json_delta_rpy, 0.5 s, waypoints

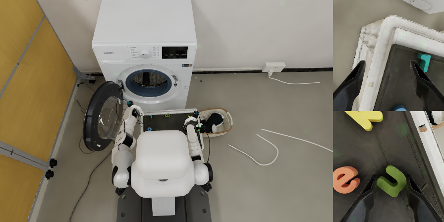R 338 -201 480, 44 -15 -89, -34 -94 -1, 26. L 410 140 522, 44 -15 -89, 31 -90 30, 40. Camera -132 -11 1608, 46 -2 -89, -3 -100 1

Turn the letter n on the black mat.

{"right": {"position": {"x": 1.0, "y": -1.3, "z": 3.8}, "rotation": {"roll": -0.1, "pitch": 0.0, "yaw": 19.6}, "grip": 0.49}, "left": {"position": {"x": 0.1, "y": -0.1, "z": 0.1}, "rotation": {"roll": -0.1, "pitch": 0.1, "yaw": 0.0}}}
